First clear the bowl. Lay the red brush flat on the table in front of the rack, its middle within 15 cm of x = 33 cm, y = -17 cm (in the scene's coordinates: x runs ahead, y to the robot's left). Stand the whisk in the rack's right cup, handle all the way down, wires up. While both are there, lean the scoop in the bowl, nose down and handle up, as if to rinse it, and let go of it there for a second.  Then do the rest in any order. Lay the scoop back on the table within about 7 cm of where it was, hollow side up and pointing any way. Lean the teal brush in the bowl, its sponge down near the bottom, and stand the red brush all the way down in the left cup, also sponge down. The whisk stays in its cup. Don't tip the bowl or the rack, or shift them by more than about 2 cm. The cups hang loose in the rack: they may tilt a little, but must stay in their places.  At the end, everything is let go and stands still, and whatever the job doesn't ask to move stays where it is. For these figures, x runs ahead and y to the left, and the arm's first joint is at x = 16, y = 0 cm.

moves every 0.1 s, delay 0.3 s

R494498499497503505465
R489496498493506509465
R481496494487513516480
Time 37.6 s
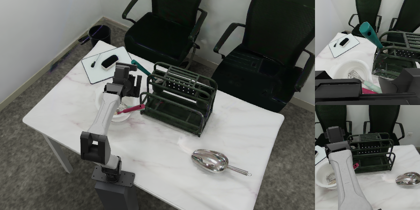C554 R466770465514565575598501480075

R474505488480518522500
R472518478473524526500
R473525468470528527500
R477527461471533526500
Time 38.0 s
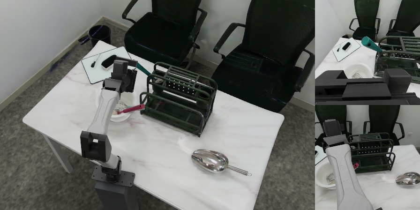C554 R462761468513565575596511474042

R479526456472536525500
R485526454477539522500
R489525454482540520500
R496528456489539516500
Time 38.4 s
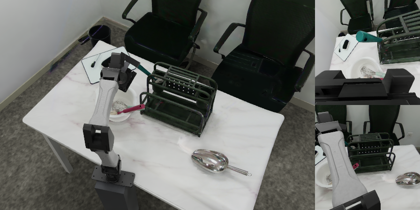C554 R456762462512580559580527447040

R501529455496538513500
R509530459504534510500
R516529470511531508500
R521529486516524504500
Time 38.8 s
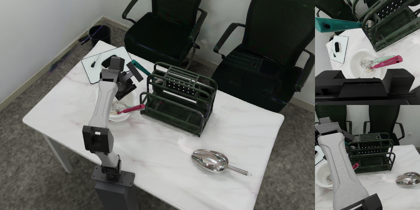C554 R453768452516587547552533421040

R521527500519517501500
R518522509518510499500
R515517512515506499500
R510509513510503499500
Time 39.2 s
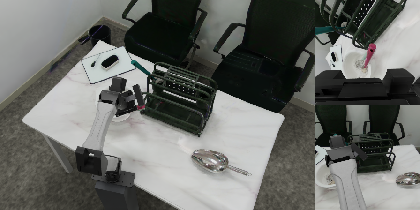C554 R457776441524582553529546416040

R504507510506501500500
R500507507503499501500
R498510502
R497511500498499503500
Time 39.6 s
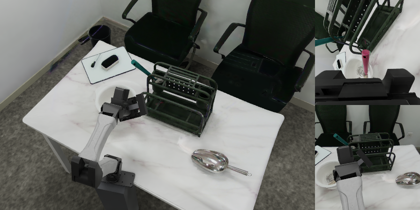C554 R462778443530573561526556421040

R497512498497499503500
R497511498497499503500
R497509498498499502500
R498506499
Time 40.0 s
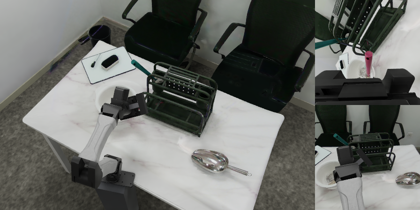C554 R462779444530572563526557422040

R499502500
hold
hold
hold
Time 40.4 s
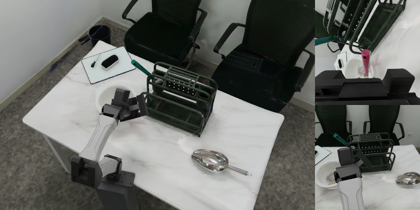C554 R461781444528574562525556421040

R501501503498506497500
R502503505497511493500
R505505507496517488500
R510505507497522484500
R520508508498523483500
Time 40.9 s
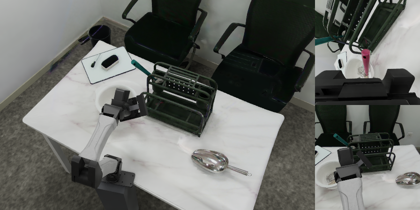C554 R459782445531574560525554420040

R527510510500522484500
R531512510501517488500
R527514511501511491500
R519508508502507494500
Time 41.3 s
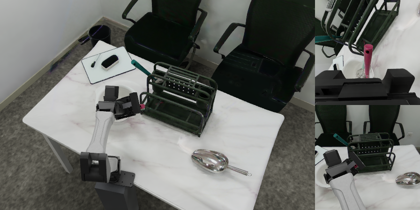C554 R460785448546571553520549415040

R514502506502505495500
R509498503502504496500
R508499501500503496500
R507501499499503496500
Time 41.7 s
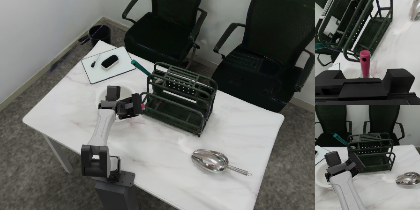C554 R465789451553569550517549415040

R507501498499503496500
R506501498499502497460
R504502499499501498460
R502502499499501499474
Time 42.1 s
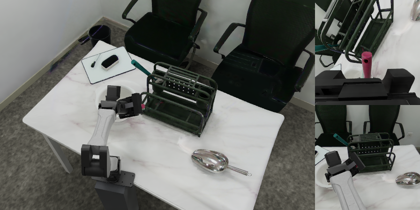C554 R466788451555567550517550415040

R501502499499501500483
R501501499499500500483
R500501499499500500483
hold
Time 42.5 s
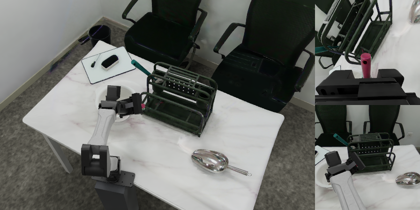C554 R466788451556566549516550415018

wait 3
R503492498
R506484496
R508477495500502504490
R506472495501503509490
R503472496502503514490
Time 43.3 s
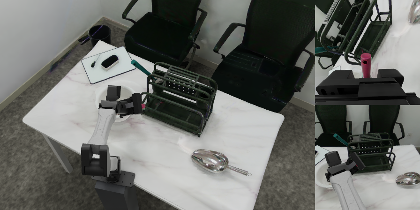C554 R468788451557567548515549414018

R498477495503503518490
R495481494503504522490
R493483493503505524490
R492483491502506527490
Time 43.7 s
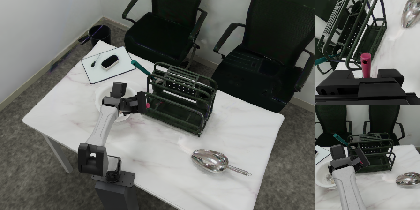C554 R474781448556571543504549413018

R491483490501506529490
R491485485499505532490
R489488481497505535490
R488493476495503538490
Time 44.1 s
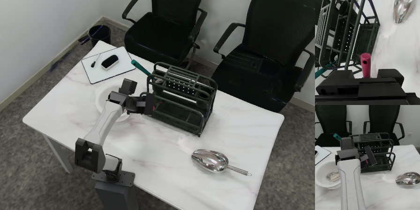C554 R477778446546580537486548414018

R487495474495500540490
R487501474497494540490
R488504475499490540490
R491512481505482537490
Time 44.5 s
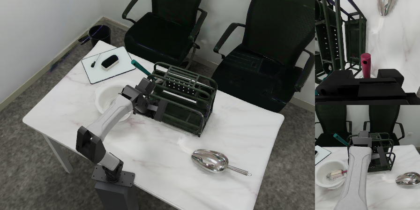C554 R483777439524593527461534414018

R496517486511477534490
R501523491519473528490
R505526494525471523490
R505528496529470513490
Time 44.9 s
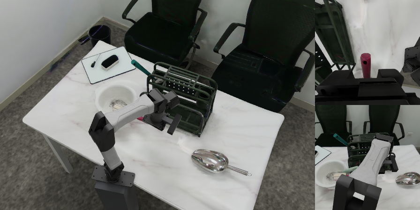C554 R487787429481596522458512410018

R505529498532471505490
R507529502533471494490
R513531506535472485490
R514531510532473480490
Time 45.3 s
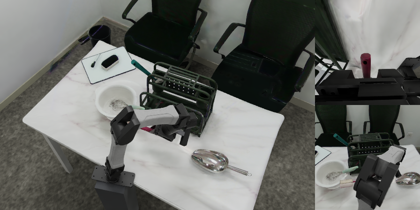C554 R490798424458586529476521405018

R515530512528475479490
R514526513522480481490
R513523514518484484490
R509514513513490489490
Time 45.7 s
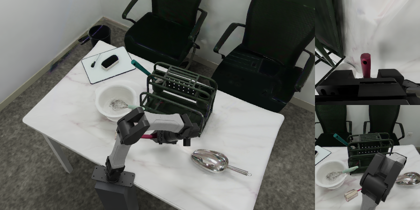C554 R492808423458582539504545411018

R506507513510494494490
R503501513509496497490
R501499512508497498490
R500498512507498499490
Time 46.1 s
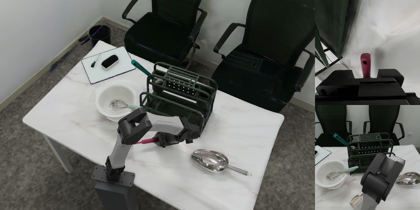C554 R495814423463583542519551416018

R499497512506499500490
R498497510505499500490
R499498507504499500490
R500499503
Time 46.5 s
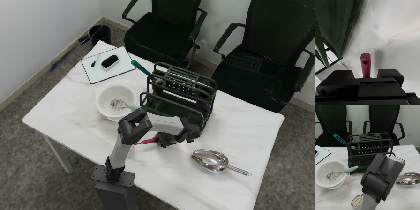C554 R495815424464582544521554418018

hold
hold
hold
hold
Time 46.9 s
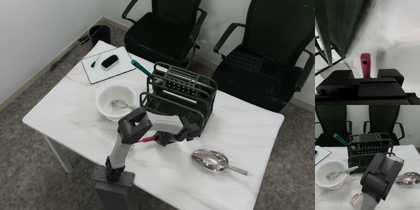C554 R495814426463580547522557421018

R500508499503500502490
R501515499507501503490
R501521499508501503490
R503522499507501501490
R506513500506501499490
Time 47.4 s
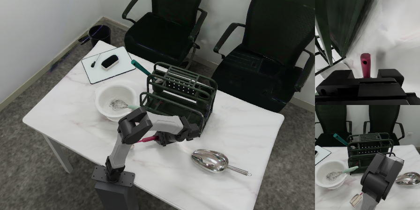C554 R494816427461578549522559422018

R507506501504501498490
R507501500503502498490
R506500499502502498490
R506501498501501498523
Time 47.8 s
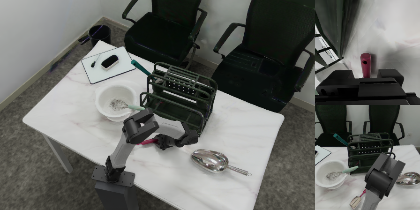C554 R493821427459574552519563425018

R505501498501501498523
R505501498500501498522
R503500499
R502501498
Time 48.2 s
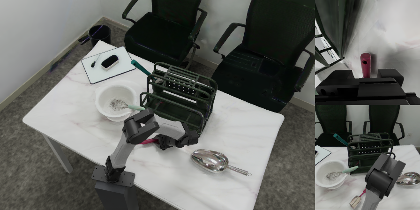C554 R494821427460574554519565426038

R502501498
R502501498
R501501499
hold
hold
hold
R501501499
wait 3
R506490492
R512479484
R514465482502502501500
R513452484506503503500
R500436495512504507506
